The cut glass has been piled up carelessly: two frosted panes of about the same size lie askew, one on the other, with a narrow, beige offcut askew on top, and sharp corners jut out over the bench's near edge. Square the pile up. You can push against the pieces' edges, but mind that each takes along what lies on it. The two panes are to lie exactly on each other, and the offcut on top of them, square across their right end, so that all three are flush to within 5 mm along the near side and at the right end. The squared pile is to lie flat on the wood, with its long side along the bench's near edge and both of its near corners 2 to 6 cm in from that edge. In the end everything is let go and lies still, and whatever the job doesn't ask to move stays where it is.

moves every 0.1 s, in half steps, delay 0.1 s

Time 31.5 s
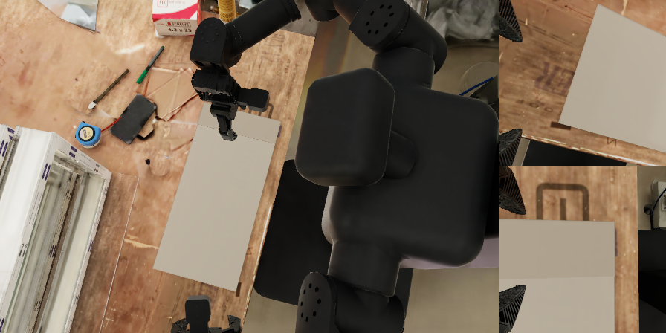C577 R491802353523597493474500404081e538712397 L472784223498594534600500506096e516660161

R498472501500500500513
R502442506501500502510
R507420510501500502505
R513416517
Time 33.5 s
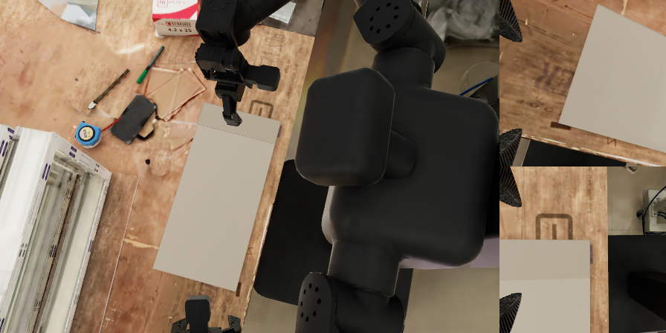C577 R496779356523597493474500404094e544700407 L472784223498594534600500506096e516660161

hold
hold
hold
hold
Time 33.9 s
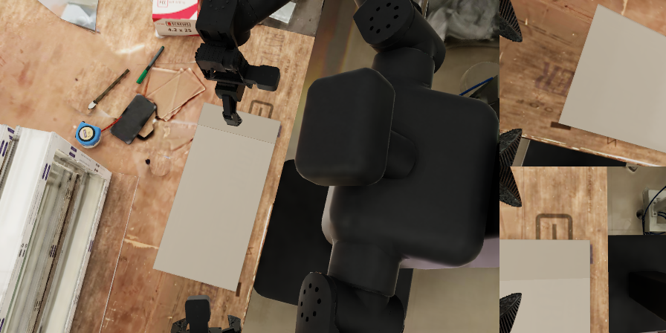C577 R496779356523597493474500404094e544700407 L472784223498594534600500506096e516660161

done
